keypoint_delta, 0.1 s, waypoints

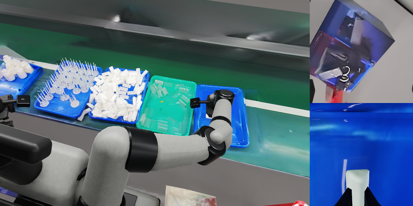R 267 893 520, 1 100 0, 12 0 99, 10. L -555 745 411, 1 100 0, 33 0 -95, 89. Camera 932, 0 83 55, 100 0 0

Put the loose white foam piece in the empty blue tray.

R499505500500499505499500492 L501500500498500499499500499
